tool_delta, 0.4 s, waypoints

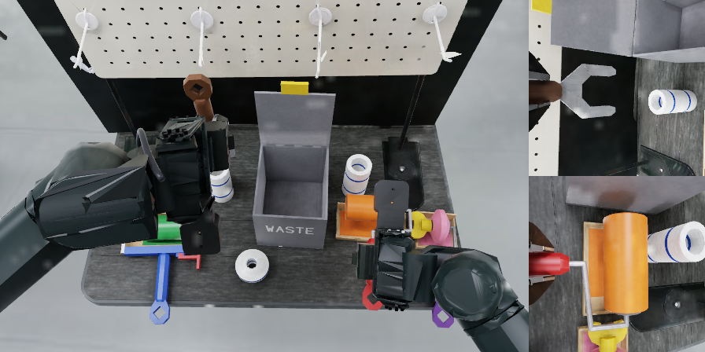R 157 786 303, 4 89 46, 100 0 -10, 22. L -114 533 415, -2 59 81, -100 0 -2, 22. Camera 865, -5 85 52, 100 5 0

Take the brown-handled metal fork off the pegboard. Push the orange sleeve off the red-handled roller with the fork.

R505499495500500500478 L506500491500500500478
